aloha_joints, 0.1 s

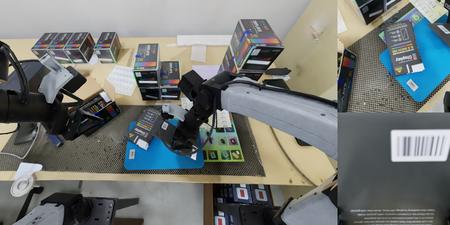R joints 39 108 84 -59 -32 -29, 234 -1 108, -26 47 -84, 89 -23 -40, 92. L joints -1 63 76 -73 23 30, 239 241 267, 45 -39 -80, -61 -79 4, 97. Camera 61 11 560, 52 4 -85, 4 -100 -2
[-0.021, 1.099, 1.323, -1.275, 0.393, 0.527, 0.99, 0.688, 1.892, 1.472, -1.029, -0.556, -0.505, 0.94]

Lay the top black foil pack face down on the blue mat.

[-0.005, 1.099, 1.327, -1.310, 0.350, 0.559, 1.00, 0.770, 1.922, 1.477, -1.092, -0.352, -0.597, 0.90]
